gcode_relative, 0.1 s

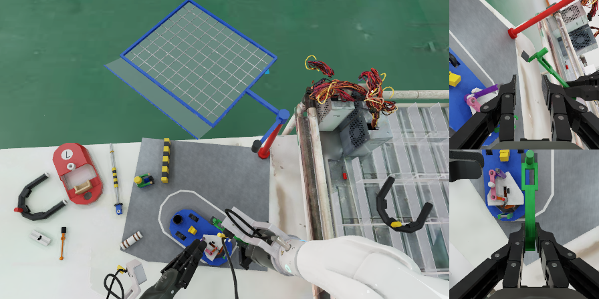R 470 -49 175, 13 27 -96, 82 -57 -5, 12. L 456 61 152, 79 -57 -24, -13 -54 83, 31. Camera 447 23 918, 34 -3 -94, 3 -100 4

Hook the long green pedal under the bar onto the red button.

T1 G91 G1 X-0.1 Y0.6 Z0.2 A0.0 B0.0 C0.0 S0.0
T2 G91 G1 X2.1 Y0.3 Z2.6 A3.1 B-2.5 C-0.9 S31.8
